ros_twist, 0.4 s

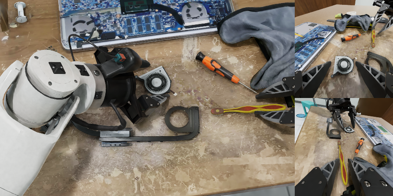R 381 -237 29, 32 66 -68, 94 -27 18, 27. L 468 -51 14, 24 -71 -66, -95 -32 -1, 69. Camera 106 19 790, 39 -7 -92, -17 -99 0

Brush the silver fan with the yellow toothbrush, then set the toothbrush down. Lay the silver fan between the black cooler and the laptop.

right_twist: {linear: {x: 0.002, y: 0.001, z: -0.029}, angular: {x: -0.02, y: -0.04, z: -0.05}}
right_gripper: {position: 0.026}
left_twist: {linear: {x: 0.001, y: 0.002, z: -0.003}, angular: {x: 0.00, y: -0.01, z: 0.00}}
left_gripper: {position: 0.068}
